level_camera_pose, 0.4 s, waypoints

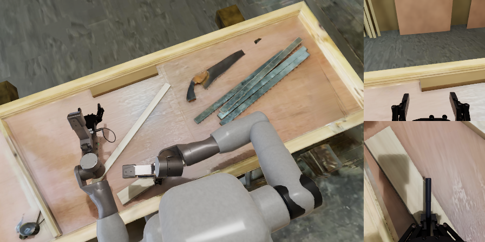R -111 1081 142, -27 96 0, -4 -1 100, 8. L -369 956 388, -21 27 94, 97 -3 23, 70. Camera 1124, 0 94 33, 100 0 0
R472770285473596500496499600008 L408739347479527594597497523070

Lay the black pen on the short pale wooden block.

R472771285474597499496500600000
